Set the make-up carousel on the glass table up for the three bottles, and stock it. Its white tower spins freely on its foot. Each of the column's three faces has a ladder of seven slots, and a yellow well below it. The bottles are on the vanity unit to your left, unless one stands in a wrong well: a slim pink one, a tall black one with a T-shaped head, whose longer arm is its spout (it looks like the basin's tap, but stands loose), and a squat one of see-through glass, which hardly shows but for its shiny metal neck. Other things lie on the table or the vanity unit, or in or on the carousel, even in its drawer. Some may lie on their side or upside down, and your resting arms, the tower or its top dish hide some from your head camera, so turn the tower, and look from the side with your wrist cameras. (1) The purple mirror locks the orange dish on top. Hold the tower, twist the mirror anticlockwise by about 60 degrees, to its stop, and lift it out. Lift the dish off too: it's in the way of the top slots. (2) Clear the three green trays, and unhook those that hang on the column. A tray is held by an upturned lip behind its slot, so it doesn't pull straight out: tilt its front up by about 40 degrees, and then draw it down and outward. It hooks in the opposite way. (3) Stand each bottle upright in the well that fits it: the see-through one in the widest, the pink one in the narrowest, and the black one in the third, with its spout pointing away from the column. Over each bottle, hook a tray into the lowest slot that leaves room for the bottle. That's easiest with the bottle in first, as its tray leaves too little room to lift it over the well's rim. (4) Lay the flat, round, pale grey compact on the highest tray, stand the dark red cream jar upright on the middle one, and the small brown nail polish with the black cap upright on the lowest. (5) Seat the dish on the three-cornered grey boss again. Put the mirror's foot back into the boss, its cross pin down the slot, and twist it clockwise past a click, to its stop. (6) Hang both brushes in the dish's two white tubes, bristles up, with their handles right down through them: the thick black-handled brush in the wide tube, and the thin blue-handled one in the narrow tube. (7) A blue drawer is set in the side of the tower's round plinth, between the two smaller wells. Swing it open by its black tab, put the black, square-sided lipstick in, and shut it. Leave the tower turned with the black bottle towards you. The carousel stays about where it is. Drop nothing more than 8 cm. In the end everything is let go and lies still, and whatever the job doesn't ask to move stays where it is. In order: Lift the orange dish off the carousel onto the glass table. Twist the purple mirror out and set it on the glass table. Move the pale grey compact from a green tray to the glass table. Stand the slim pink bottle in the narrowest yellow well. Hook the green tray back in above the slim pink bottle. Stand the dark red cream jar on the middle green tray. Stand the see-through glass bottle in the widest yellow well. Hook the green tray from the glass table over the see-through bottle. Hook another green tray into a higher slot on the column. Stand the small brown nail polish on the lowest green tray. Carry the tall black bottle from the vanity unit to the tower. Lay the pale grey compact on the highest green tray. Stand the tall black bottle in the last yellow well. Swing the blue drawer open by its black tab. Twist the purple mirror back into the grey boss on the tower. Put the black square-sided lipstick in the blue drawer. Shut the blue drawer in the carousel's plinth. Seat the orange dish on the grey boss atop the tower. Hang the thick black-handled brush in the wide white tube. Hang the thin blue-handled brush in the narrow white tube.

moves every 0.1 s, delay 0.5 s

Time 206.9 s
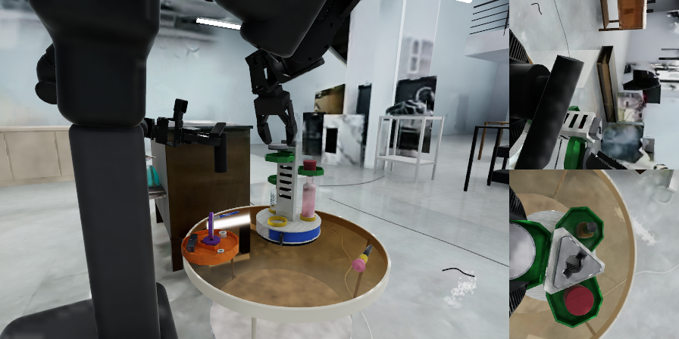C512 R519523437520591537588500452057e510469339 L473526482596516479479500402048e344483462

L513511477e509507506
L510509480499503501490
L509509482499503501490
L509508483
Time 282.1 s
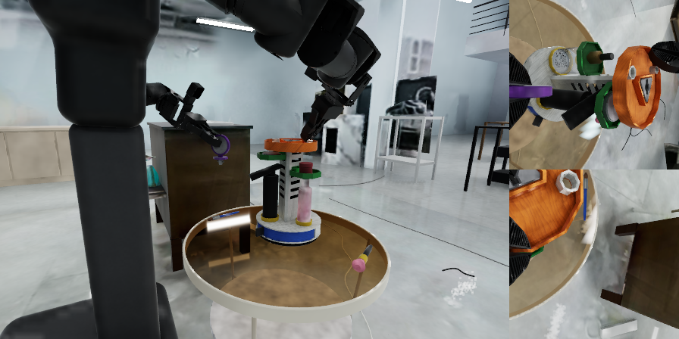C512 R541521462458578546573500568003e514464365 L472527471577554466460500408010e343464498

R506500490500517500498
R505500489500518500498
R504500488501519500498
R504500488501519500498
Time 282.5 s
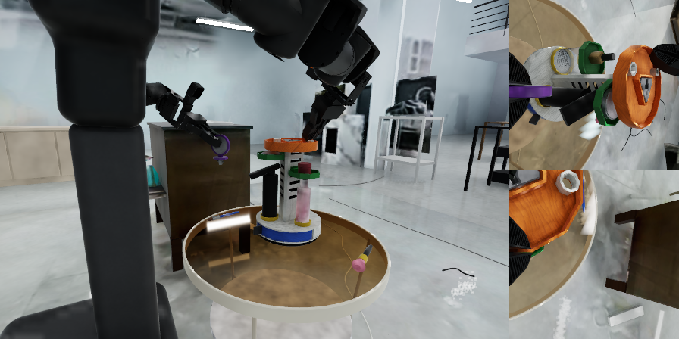C512 R543521461464578551581500558003e514466360 L472527471577554466460500408010e343464498

R503500488500518500498
R502500488500518500498
R501500487501519500498
R500500487501519500498
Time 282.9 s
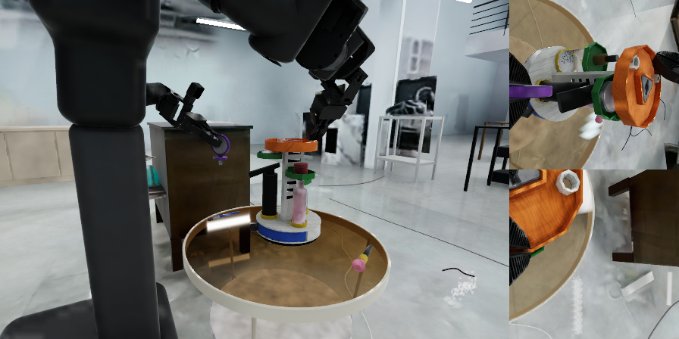C512 R546521456478579558593500536003e512469351 L472527471577554466460500408010e343464498

R499500487500519500498
R498500488500518501498
R497501490501515501498
R498501493501511501498
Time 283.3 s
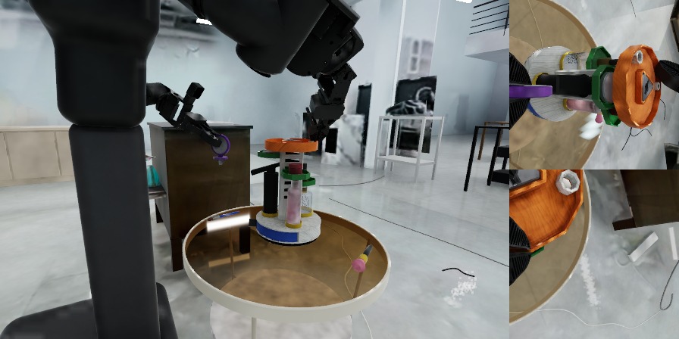C512 R547521451495579562600500509003e507475346 L472527471577554466460500408010e343464498

R497500494501509500498
R497500494500510500498
R497501495500508501498
R498501496501507501498
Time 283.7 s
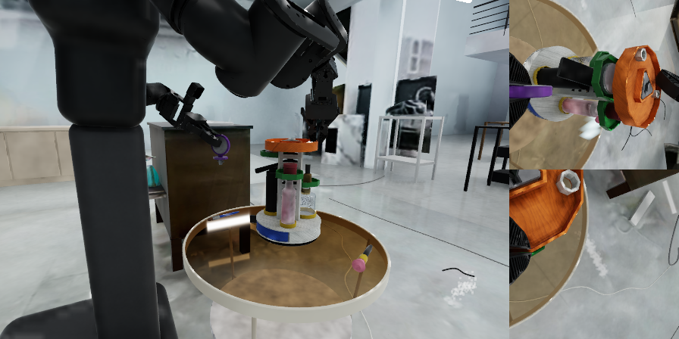C512 R548521446511579561598499483003e500482345 L472527471577554466460500408010e343464498

R498500495501508500498
R498500497500506500498
R498501498500504501498
hold
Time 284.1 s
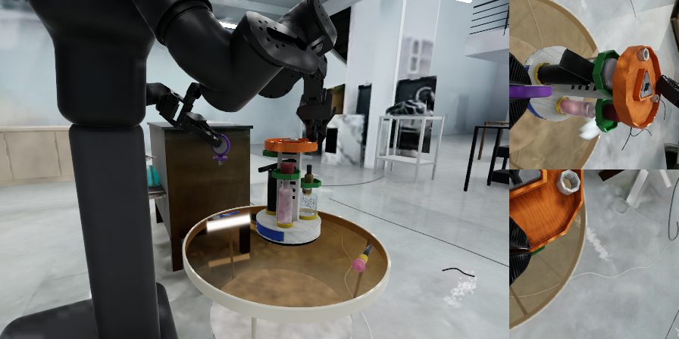C512 R547521443520578559595499469003e495488347 L472527471577554466460500408010e343464498

hold
hold
hold
hold
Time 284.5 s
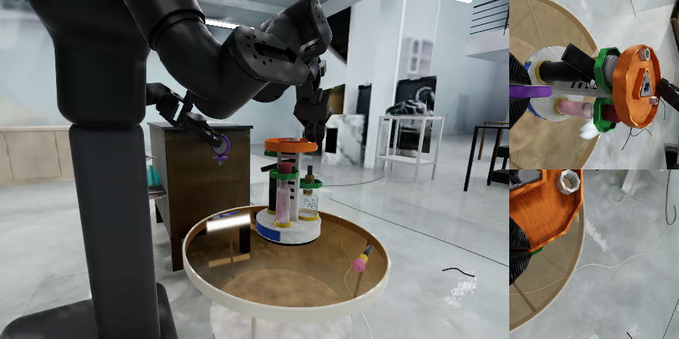C512 R546521442526578557592499460003e491490349 L472527471577554466460500408010e343464498

L506494501498500499491
L513488502497500498491
L527476504495500497491
L536467505493499496491
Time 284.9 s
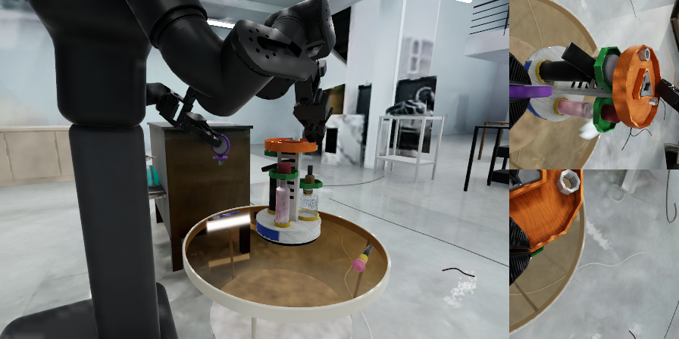C512 R546521442526578557591500459003e493489348 L472527471577554466460500408010e344464498

L542460507492499495491
L543460506492500495491
L543461505493498496491
L542463503493497496491
L541466497495495498491
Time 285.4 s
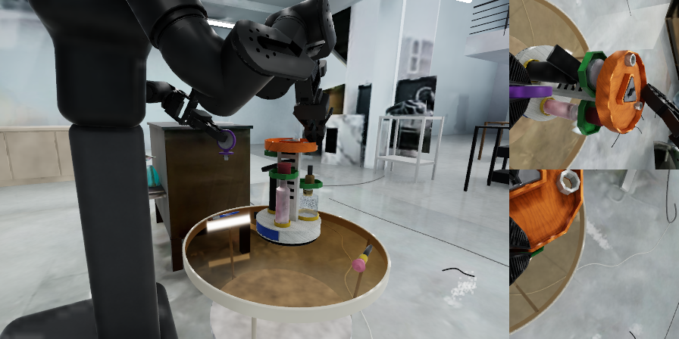C512 R546521442526578557591500459003e493489348 L479521472579550463460495408010e348467499

L539471493497492500491
L535473485498491501491
L532477481499490503491
L523483483500493502491
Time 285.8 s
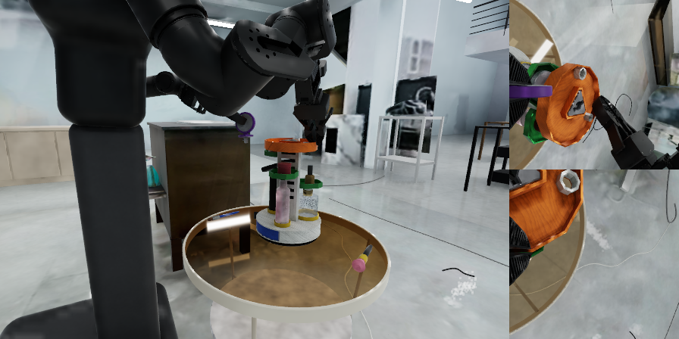C512 R546521442526578557591500459003e493489348 L495506473582541460462486409010e360476503

L522484481500492502491
L523489479501488506491
L521487477500491504491
L522489478502491503491
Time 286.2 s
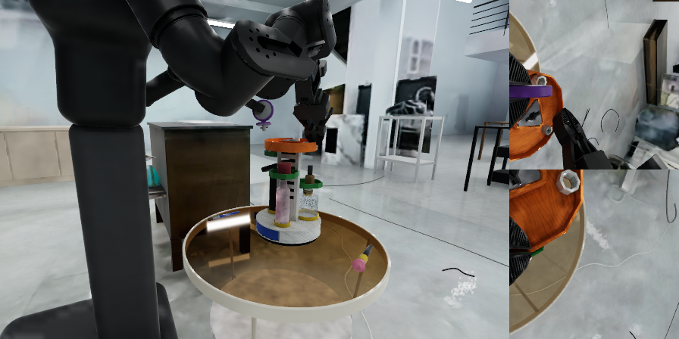C512 R546521442526578557591500459003e493489348 L509497471585542469475481405010e377486501

L524495477504487505491
L518495474502492504491e536499486
L513504477505496502491e517494504
L511514486510495501491
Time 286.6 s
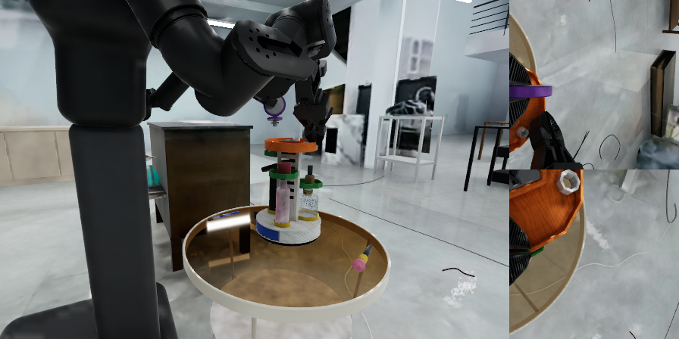C512 R546521442526578557591500459003e493489348 L518492463586548482491480402010e397496491

L508514478508497501491
L506509483506498500491e508497501
L504509489504499500491e504495511
L503511495504499500491
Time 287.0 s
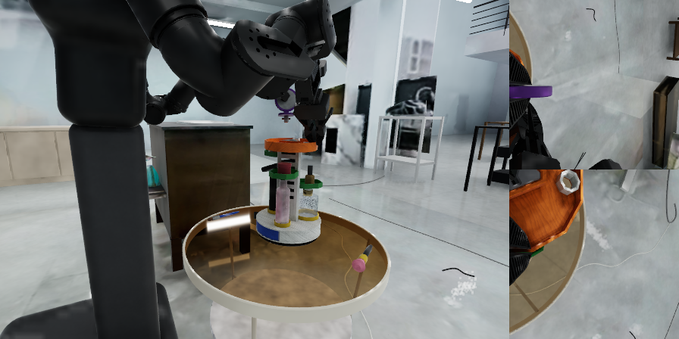C512 R546521442526578557591500459003e493489348 L526490456585553497506484401010e414499480

L502510496503499500491
L501509496
L501508497502500501491e501496509
L500507498e502495511
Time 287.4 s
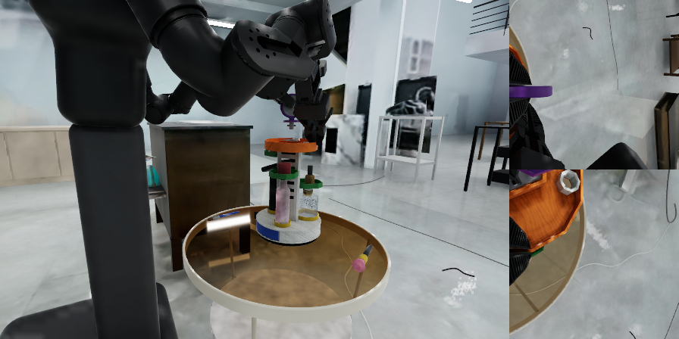C512 R546521442526578557591500459003e493489348 L529495449585553507511495401010e417498480

L501506500
L500507501
L500506501
L499504500
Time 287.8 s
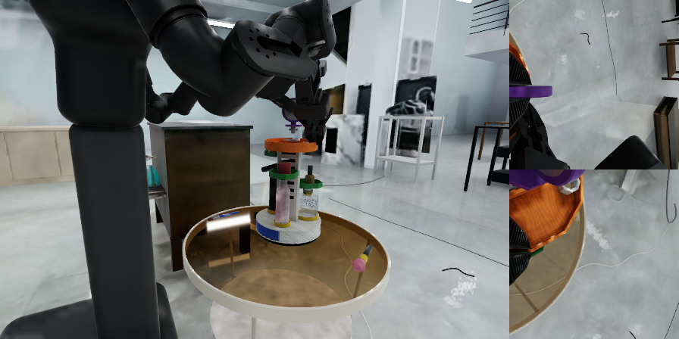C512 R546521442526578557591500459003e493489348 L530498448584553510512498401010e417497482

L499502500e499498505
Le500498505
hold
hold
